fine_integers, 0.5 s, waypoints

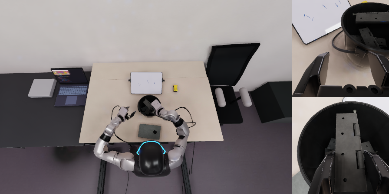R 360 -29 163, 58 50 -65, 64 -77 -2, 37. L 344 124 176, 67 -59 -44, -65 -76 2, 54. Camera 48 17 1081, 40 0 -92, -4 -100 -1
36023,-2863,16314,-24485,-8810,-11269,3687,34352,12362,17634,22343,-8171,13873,5423

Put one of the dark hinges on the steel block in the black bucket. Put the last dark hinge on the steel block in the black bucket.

36474,-2589,11608,-26987,-9640,-7408,1950,34514,13395,18271,22014,-8122,14333,5498
